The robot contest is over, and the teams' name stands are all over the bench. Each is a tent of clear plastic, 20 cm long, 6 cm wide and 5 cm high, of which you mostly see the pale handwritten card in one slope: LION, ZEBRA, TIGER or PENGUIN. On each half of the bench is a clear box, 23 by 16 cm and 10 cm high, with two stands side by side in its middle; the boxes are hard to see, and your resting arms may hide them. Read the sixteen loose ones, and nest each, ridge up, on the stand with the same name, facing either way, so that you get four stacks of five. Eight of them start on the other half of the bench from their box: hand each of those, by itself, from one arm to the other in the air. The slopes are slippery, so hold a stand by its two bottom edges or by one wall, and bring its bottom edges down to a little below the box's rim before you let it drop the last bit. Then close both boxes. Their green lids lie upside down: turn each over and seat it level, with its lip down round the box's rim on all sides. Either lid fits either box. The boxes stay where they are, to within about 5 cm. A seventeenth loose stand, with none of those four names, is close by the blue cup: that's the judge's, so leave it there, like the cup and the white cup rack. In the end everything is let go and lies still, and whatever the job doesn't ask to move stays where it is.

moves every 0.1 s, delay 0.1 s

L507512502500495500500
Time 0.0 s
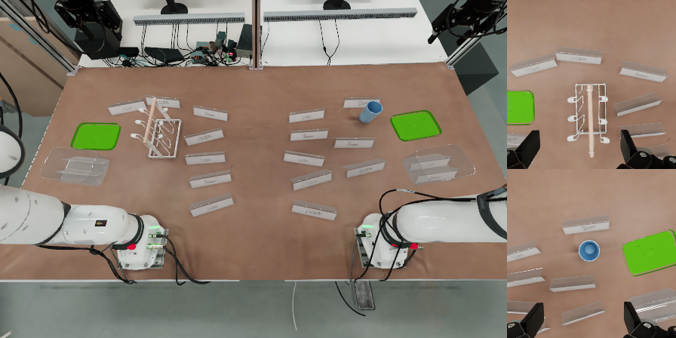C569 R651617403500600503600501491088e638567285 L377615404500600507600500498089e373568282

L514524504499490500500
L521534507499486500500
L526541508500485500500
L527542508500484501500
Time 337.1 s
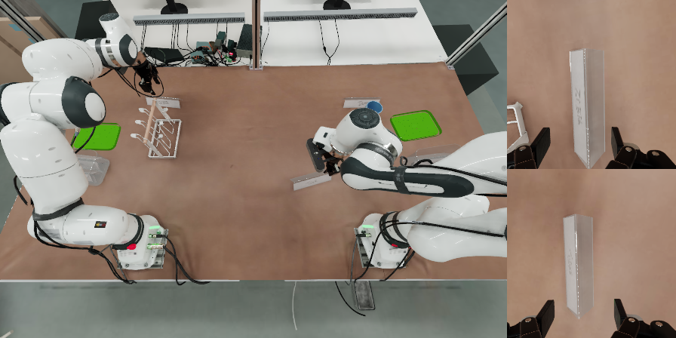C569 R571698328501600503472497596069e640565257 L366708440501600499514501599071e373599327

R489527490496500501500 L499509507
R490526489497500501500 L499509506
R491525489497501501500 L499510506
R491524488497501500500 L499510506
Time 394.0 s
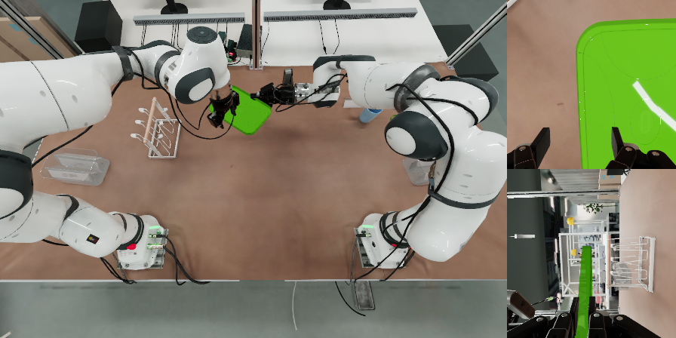C569 R493669395400500495501600499014e599593315 L471667363503600503562496578071e388568278

R502498500 L498500501
R502498499
R501498499
R501498499
R501497499
R501498499
R501498499
L500488499
L499476499
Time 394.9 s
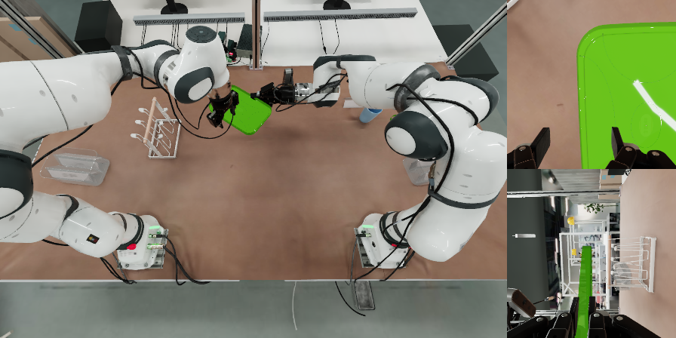C569 R493669395400500495500600499014e600593315 L471667363503600503562495579071e387568278

R513500500 L495463501
R525502500 L489454502
R529503500 L489458503
R536496496495501500490 L479467507
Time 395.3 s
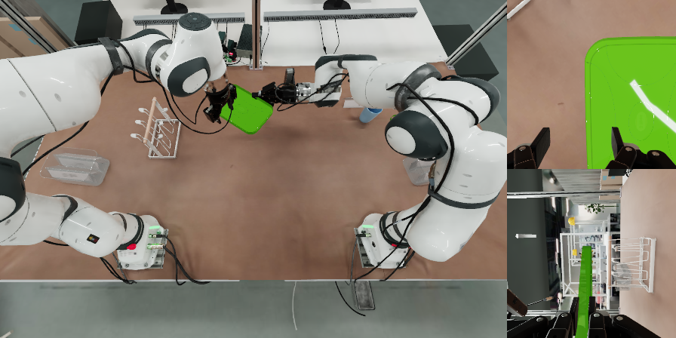C569 R496669396400500495500600499014e600593315 L469658364503600505561494579071e386567275

R539489490491501499490 L470476510
R534485487490500498490 L470485511497502500500
R537481482485501497490 L465490513497502500500
R539480479480501497490 L462495513497502501500
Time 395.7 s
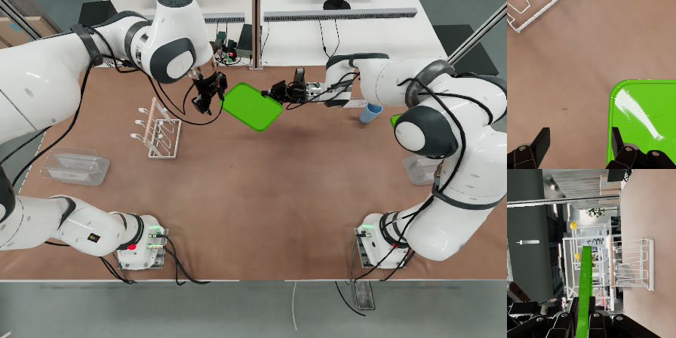C569 R505667397400499498499600494014e604589314 L461650367503600505560494580071e383566271

R536483479480501497490 L465498510498503501500
R541488478479501497490 L463499509498503500500
R544493477478502498490 L461500508498503500500
R542496478479502498490 L463500507498502500500
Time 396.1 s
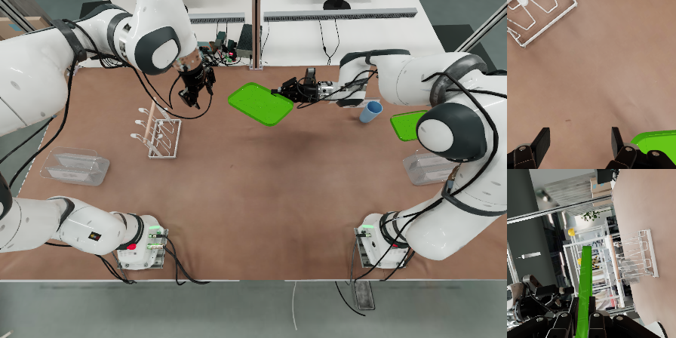C569 R516662393400500501500597477014e611582308 L450649373503600505560494580071e381566270

R544498477479502498490 L461499508
R545498476478501498490 L461499508498503500500
R542498477479501498490 L463499507498503500500
R544497478479502499490 L466499506498503500500
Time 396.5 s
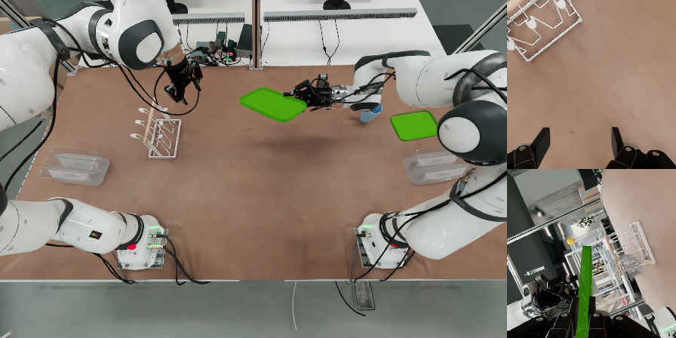C569 R528662389400502504500591459014e617577304 L438648377503600505560494580071e379566269

R546496477478502499490 L469500506498503500500
R543496478479502499490 L474500504498503500500
R544496478479502500490 L478500502498502500500
R545496478478502500490 L482500501
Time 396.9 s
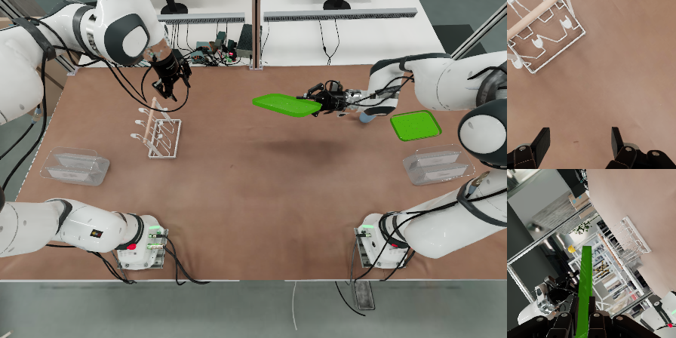C569 R541662385400503507499581442014e622574300 L429648380503600505560494580071e377565268

R541496478480502500490 L486500500498503500500
R543496479479502500490 L491500498498503500500
R544495478478503500490 L495501496498503500500
R541495479479502500490 L497501495498503500500
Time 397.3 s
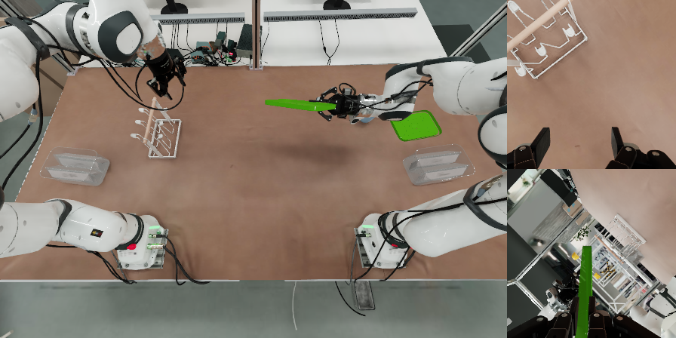C569 R554662381401504510496569428014e628571295 L425648382503600505559494580071e377565268

R543494479479503501490 L498501495498503500500
R544494478479503501490 L498501495498503500500
R541494480480503501490 L498501496498503500500
R542494480480503501490 L498500497
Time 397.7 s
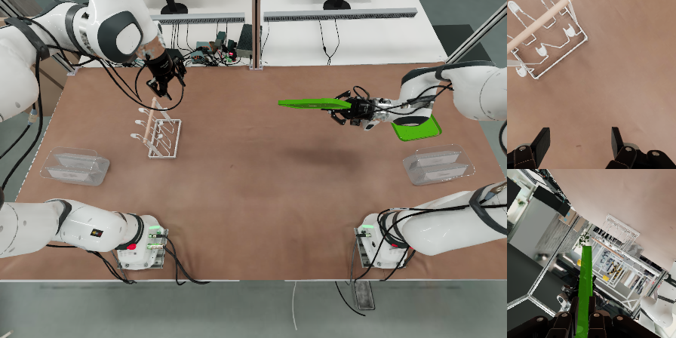C569 R567662377401506513492554416014e634569291 L425648381503600504560495580071e377565268

R543494479479503502490 L499500498
R540494481480503501490
R542494481479503502490
R543494480479503502490
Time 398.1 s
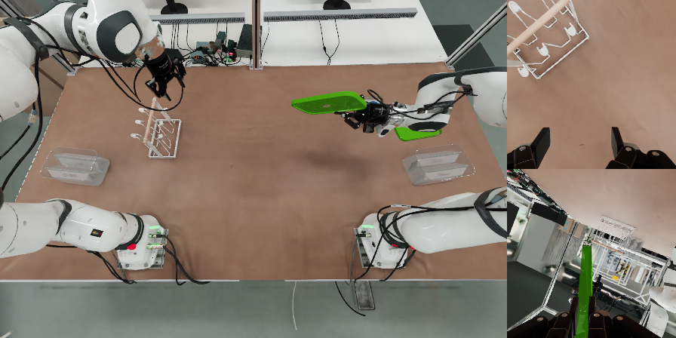C569 R579662373401507515488537408014e639567286 L424648380503600503562496579071e377565268

R540494481480503502490
R542494481480504502490
R543494481479504502490
R539494482481503502490
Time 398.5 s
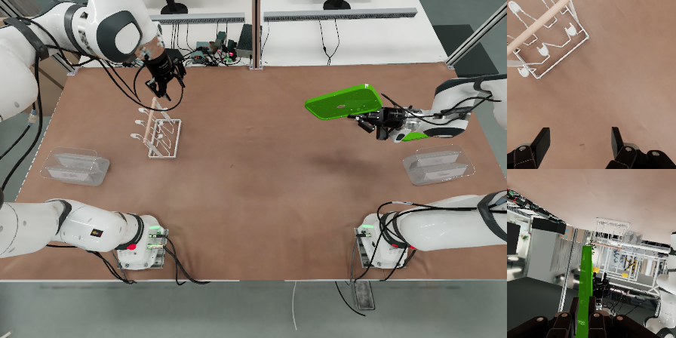C569 R592662369402508518484519403014e643566281 L424648380503600503562496579071e377565268

R541494482480504502490
R543494481479504503490
R540495482480504503490
R541494482480504503490
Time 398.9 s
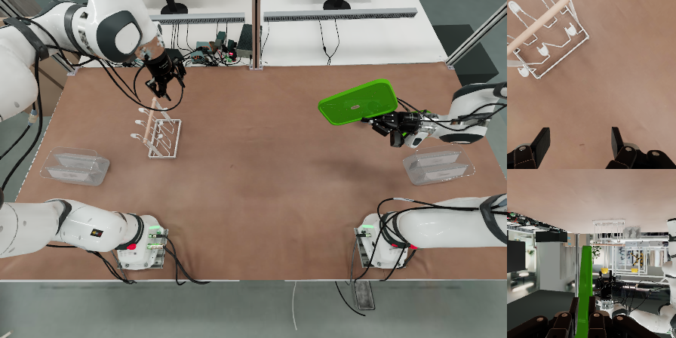C569 R604662365403509521479500402014e646566277 L424648380503600503562496579071e377565268

R543495482479504503490
R539495483481504502490
R542495484480504503490
R543495484479504503490e504499487
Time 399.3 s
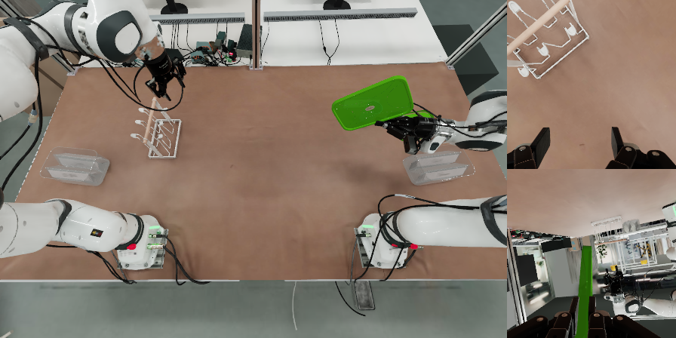C569 R616662360403510524474481405014e649566274 L424648380503600503562496579071e377565268

R541495485481504502490
R544495486480504502490
R546496486479504502490
R544496487480503502490
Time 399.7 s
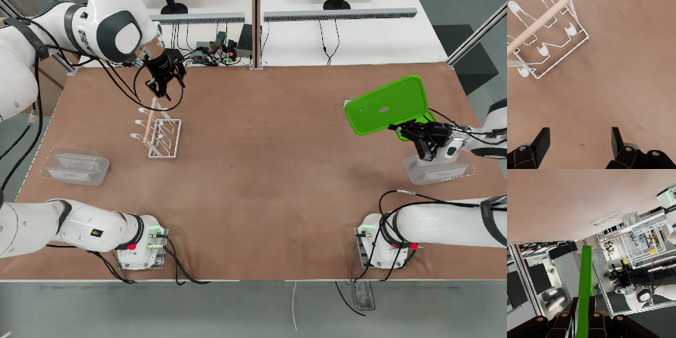C569 R628662356404510528470464412014e650566272 L424648380503600503562496579071e377565268

R546497487480503503490
R548499486478503503490
R545502487479503503490
R547505487478503503490
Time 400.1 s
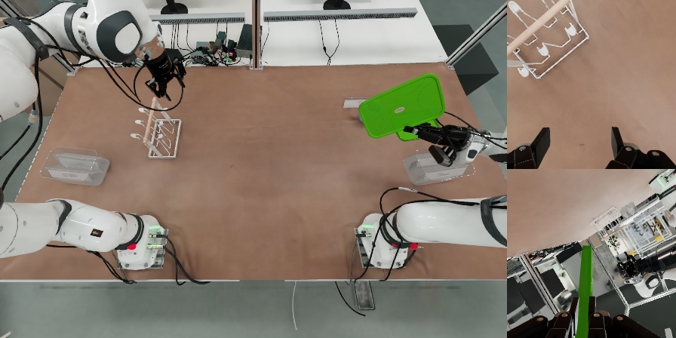C569 R640659352406511531468448421014e652566271 L424648380503600503562496579071e377565268

R549507486477503503490
R546509487478502503490
R549509486477502503490
R550510485476502504490
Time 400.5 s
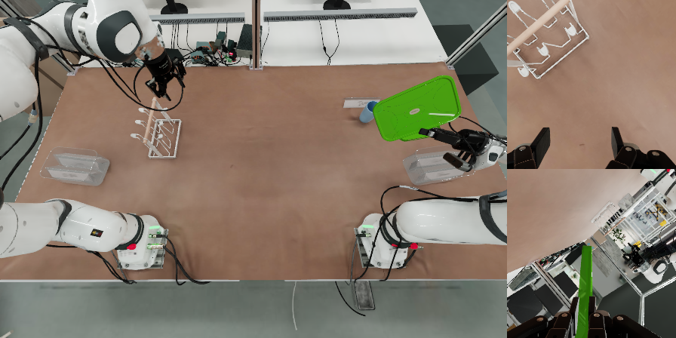C569 R652659349407511535467434432014e653567273 L424648380503600503562496579071e377565268

R547510486477502503490
R549510485476502504490
R550509484476503504490
R547509485477502504490
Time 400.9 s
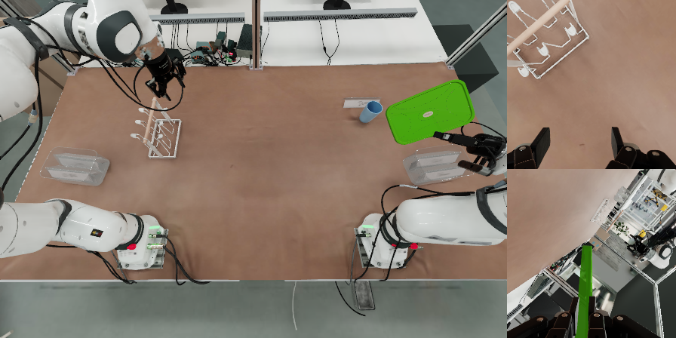C569 R664659345408513538468422447014e655568279 L424648380503600503562496579071e377565268

R549510484476502504490
R550511483475502505490
R546511484477502505490
R547514484476502506490e525521536
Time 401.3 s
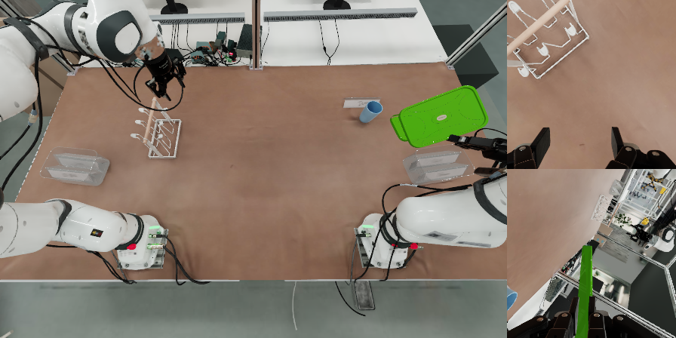C569 R677659342410514541470412463014e659571286 L424648380503600503562496579071e377565268

R548517483475503507490e528524536
R543517485477502506490
R543520484477502507490
R544523485476502508490
